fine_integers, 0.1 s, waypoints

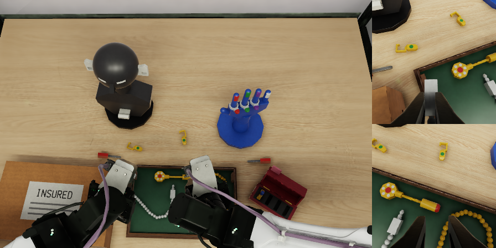R 203 -34 85, 69 21 -69, 30 -95 1, 22. L 202 125 89, 68 -33 -66, -41 -91 3, 11. Camera 6 -1 871, 40 -1 -92, -1 -100 1
20281,-3405,8472,-27604,-4375,-11748,2202,20234,12492,8882,26386,-5483,11806,1144

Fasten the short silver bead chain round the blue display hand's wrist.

19249,226,6799,-28320,-1564,-12178,2195,19709,13454,8694,25005,-9297,10667,0
